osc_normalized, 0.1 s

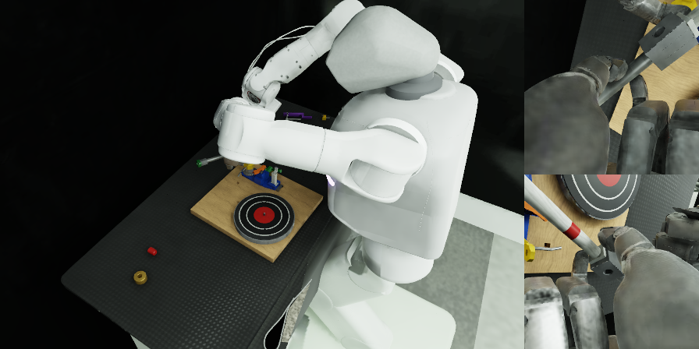R 456 -6 201, -53 37 -77, -75 22 62, 23, tips -42 -81 195, -38 -108 194, -21 -77 97, -3 -80 91, 17 -87 79. L 497 51 199, 45 -61 -65, -57 37 -74, 10, tips -40 91 190, -39 107 190, -20 80 101, 0 82 92, 19 85 84. Camera -75 837 1086, 35 -61 -71, -86 -51 1

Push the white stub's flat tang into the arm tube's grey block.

[0.018, -0.010, 0.032, 0.000, 0.000, 0.000, 0.48, 0.000, 0.000, 0.000, 0.000, 0.000, 0.000, 0.000, 0.000, 0.000, 0.000, 0.000, 0.000, 0.000, 0.000, 0.000, 0.000, 0.000, 0.000, 0.000, 0.000, 0.000, 1.00, 0.000, 0.000, 0.000, 0.000, 0.000, 0.000, 0.000, 0.000, 0.000, 0.000, 0.000, 0.000, 0.000, 0.000, 0.000]
